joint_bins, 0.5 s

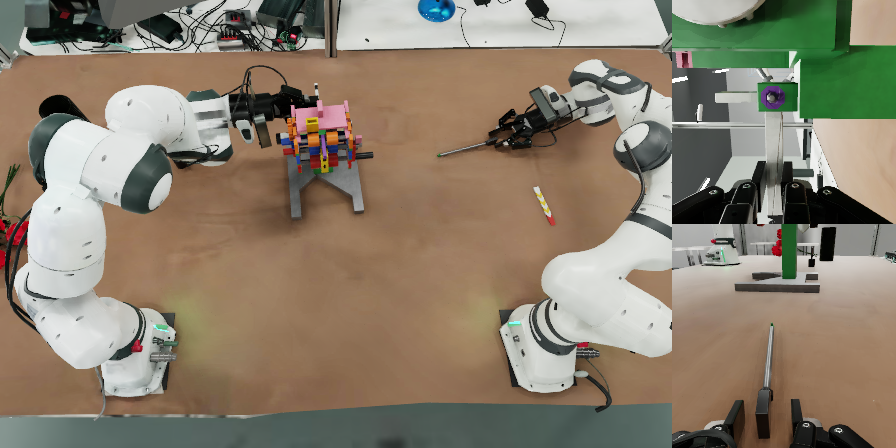R joints -37 68 25 -72 29 93 -136, 602 -511 20, -25 90 -36, 96 26 0, 42. L joints -46 34 25 -112 -123 99 -128, 579 57 239, 11 -99 -2, -1 2 -100, 14. Camera -177 3 1172, 39 0 -92, -1 -100 0

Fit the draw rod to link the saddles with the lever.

128 128 128 128 128 128 128 126 128 128 128 128 128 128 128 1
